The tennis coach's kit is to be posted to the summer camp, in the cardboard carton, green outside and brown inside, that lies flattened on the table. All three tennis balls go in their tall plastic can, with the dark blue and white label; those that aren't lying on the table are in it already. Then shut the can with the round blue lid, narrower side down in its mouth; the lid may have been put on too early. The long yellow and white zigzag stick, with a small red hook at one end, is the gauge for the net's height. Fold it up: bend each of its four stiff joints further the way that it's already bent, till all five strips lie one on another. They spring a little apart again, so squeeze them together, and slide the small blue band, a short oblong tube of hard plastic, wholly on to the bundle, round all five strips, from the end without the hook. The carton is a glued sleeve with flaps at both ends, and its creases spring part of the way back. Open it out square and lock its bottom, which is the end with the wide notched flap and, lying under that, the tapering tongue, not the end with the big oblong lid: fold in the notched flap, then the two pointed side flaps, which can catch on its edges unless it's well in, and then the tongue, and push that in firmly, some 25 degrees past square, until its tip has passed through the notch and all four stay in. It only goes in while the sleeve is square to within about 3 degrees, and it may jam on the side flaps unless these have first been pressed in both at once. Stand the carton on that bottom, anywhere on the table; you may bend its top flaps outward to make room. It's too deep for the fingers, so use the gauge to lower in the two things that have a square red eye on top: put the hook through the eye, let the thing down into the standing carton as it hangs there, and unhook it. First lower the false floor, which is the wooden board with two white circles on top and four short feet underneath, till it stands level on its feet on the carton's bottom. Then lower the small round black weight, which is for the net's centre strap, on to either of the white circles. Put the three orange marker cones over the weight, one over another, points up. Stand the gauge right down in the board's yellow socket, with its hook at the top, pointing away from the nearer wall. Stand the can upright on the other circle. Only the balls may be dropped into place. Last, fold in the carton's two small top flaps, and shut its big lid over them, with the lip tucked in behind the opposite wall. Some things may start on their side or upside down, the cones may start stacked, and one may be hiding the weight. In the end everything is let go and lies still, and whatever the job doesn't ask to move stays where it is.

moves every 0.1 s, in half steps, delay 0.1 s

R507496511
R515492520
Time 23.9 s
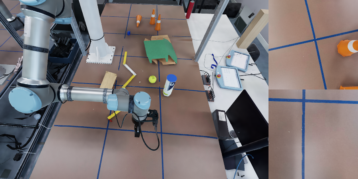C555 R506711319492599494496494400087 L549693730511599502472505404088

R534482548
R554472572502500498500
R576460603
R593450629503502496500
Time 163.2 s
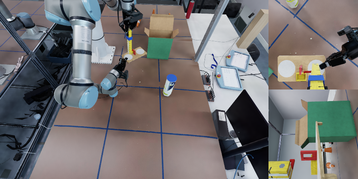C555 R487699464545500589500600500006 L493648465500600500418500443023

L500512500
L500508502
L500506502
L502504502
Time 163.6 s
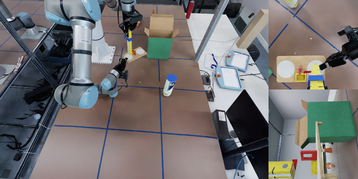C555 R487699464546499589500600500006 L493649465500600500418500443023

hold
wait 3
L502506502
L502514502
L502524504
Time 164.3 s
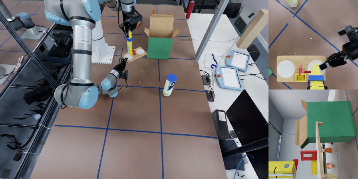C555 R487699464546500589500600500006 L493650465500600500418500443023

L505534505498500502490
L503534506
L502530504
L507522507
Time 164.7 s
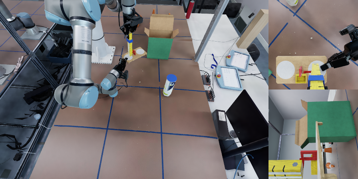C555 R487699464546500589500600500006 L493654466499600500418499443023

L513512510
L522506515
L529500520
L529498520
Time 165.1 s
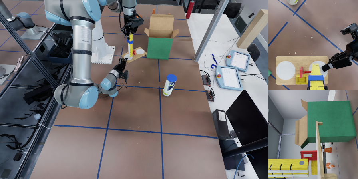C555 R487699464546500589500600500006 L495655467499600500418499443023

L529498518
L520494516
L513490510
L507486505
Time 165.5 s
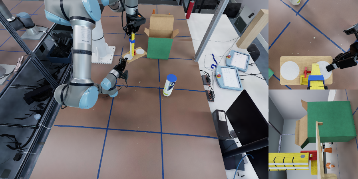C555 R487699464546500589500600500006 L498655469499600500418499443023

L504484503
L502486502
L500488500
L500488498
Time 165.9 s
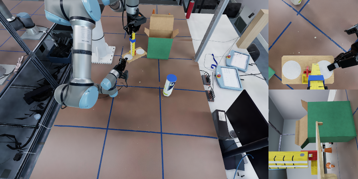C555 R487699464546500589500600500006 L499655470499600500418499443023

L500490498
L500492498
L500494498
hold
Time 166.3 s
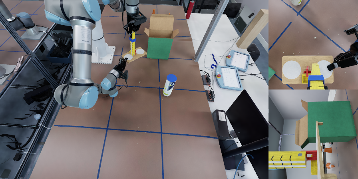C555 R487699464546500589500600500006 L499653470499600500418499443023

hold
hold
hold
hold
R500500500500500500529
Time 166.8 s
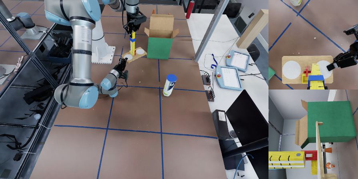C555 R487699464546500589500600500006 L499653470499600500418499443023

R500500500500500500529
R494500489500500500529
R489500475500500500529
R475500449500500502525
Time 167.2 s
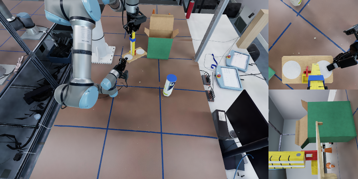C555 R487699464546499589500600500024 L499653470499600500418499443023

R460502425500498502510
R452502411
R449502406
R457502419 L500494502
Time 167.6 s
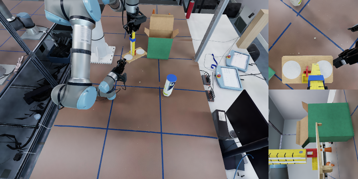C555 R483699455545499589500600501035 L499653470499600500418499443023

R465502432 L500486502
R476502455 L502476502
R484502472 L504464503
R490502485 L517460506500506500490
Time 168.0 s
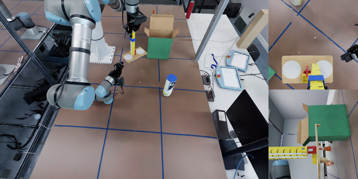C555 R479699447545499589500600501035 L499652470499600500418499443023

R493502493 L528462511500512500490
R496500497 L549464520500520500490
L566468528500526500490
L587466537500536500490
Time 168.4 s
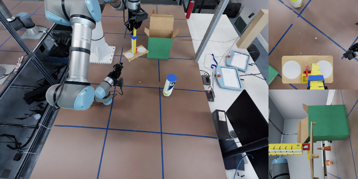C555 R478699446545500589500600501035 L503648472499600500415499448023

L607462545500542500490
R502498504 L622460551500548500490
R502498504 L630460558500552500490
L637460561500554500490
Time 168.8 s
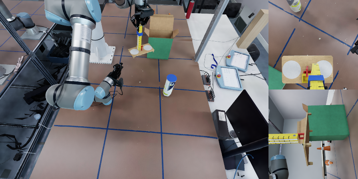C555 R478699446545500589499600500035 L516643477499600500407499464023

L641458562500556500490
L640458567500558500490
L638460571500558500490
L630462582500558500490
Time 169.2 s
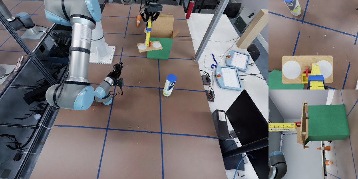C555 R478699446545500589500600500035 L532639484499600500401499487023

L623466593498558500490
L607472609498544500490
L594478621500528500490
L574482634500516500490
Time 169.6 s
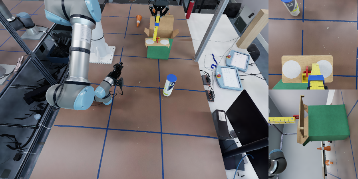C555 R478699446545500589500600501035 L546635496499600500400499508023

L559488642500508500490
L544492639
L532496637
L524498624
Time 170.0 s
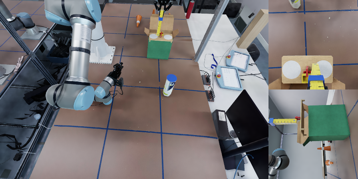C555 R478699446545500589500600501035 L553634512499600500401499512023

L519498615
L515498597
L513498583
L508498565
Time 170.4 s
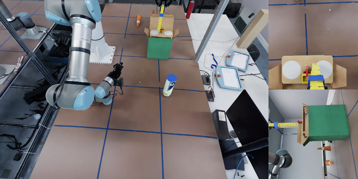C555 R478699446545500589500600501035 L556634525499600500401499512023

L507498552
L505498536
L503498522
L502498512
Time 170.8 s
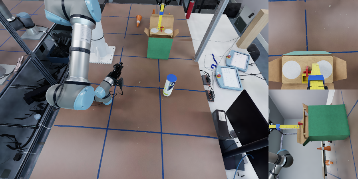C555 R478699446545500589500600501035 L556634531499600500401499512023

L501498506
hold
hold
hold
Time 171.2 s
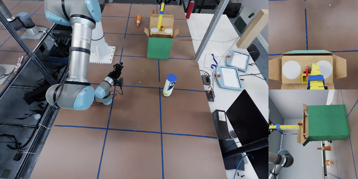C555 R478699446545500589500600501035 L557634532499600500401499512023

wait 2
L500504498
L502508498
L502518498
L502526498
L500542500
L500552498
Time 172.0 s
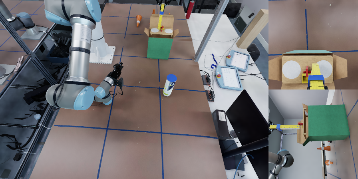C555 R478699446545500589500600501035 L557636532499600500401499512023

L498562498
L498566498
L498578498
L498590498
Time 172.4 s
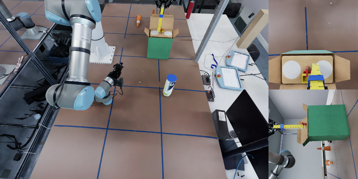C555 R478699446545500589500600501035 L557643532499600500401499512023

L498606498
L498618498
L498626498
L498632498
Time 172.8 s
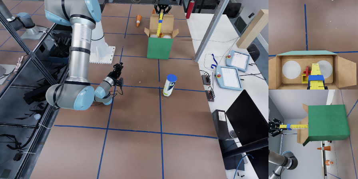C555 R478699446545500589500600501035 L557655532499600500401499512023

L498636500
L496638501
L496638501
L496636501
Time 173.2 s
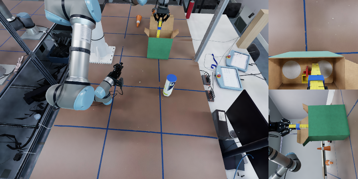C555 R478699446545500589500600501035 L557671532499600500401499512023

L496630501
L498622498
L498608498
L498594498
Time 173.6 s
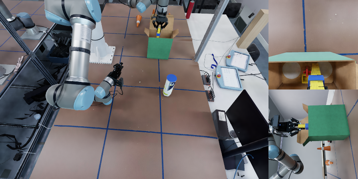C555 R478699446545500589500600501035 L557686532499600500401499512023

L498578500
L496566501
L496556501
L496552499
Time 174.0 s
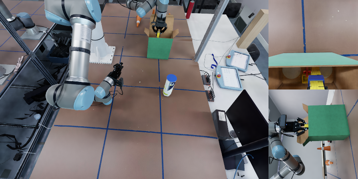C555 R478699446545500589500600501035 L557694532499600500401499512023

L498546498
L498542498
L486530500
L476522501
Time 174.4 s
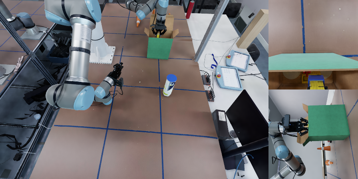C555 R478699446545500589500600501035 L557699532499600500401499512023

L466514502
L458508503
L466504502
L474504503
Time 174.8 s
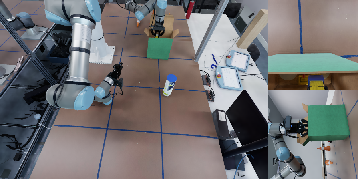C555 R478699446545500589500600501035 L553701532499600500401499512023

L484502502
L490504501
L494504499
L496504499
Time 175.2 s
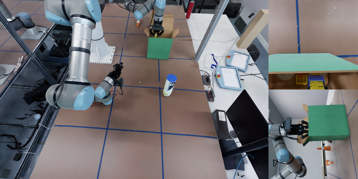C555 R478699446545500589500600501035 L552701533499600500401499512023

L496502499
hold
hold
hold
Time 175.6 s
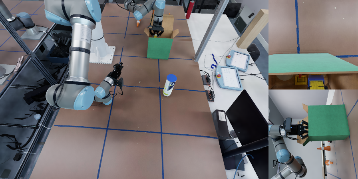C555 R478699446545500589500600501035 L551701532499600500401499512023

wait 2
L502484500
L502470500
L502430500
L504394498
L504348498
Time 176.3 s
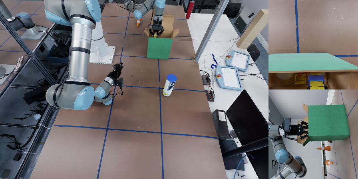C555 R478699446545500589500600501035 L551697533499600501401498512023

L504314499
L504290499
L502274500
L502276500
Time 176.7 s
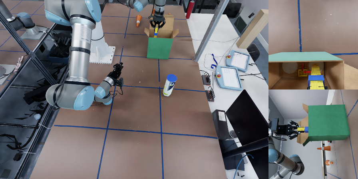C555 R478699446545500589500600501035 L551675532498600501401498512023

L500280500
L498304502
L497326504
L480362521500488500490
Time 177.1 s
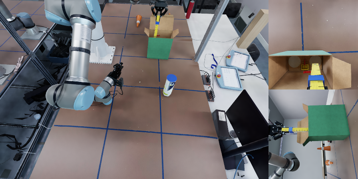C555 R478699446545500589500600501035 L551650533498600501401498512023

L466392535500478500490
L438422565500460500490
L413444592500444500490
L394460619500430500490
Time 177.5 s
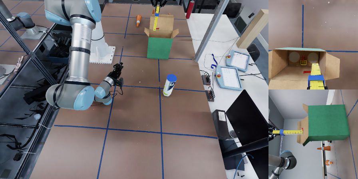C555 R478699446545500589500600501035 L546638537498600500400498501023

L383472638500422500490
L399486654500418500490
L419496666500416500490
L453512684500412500490
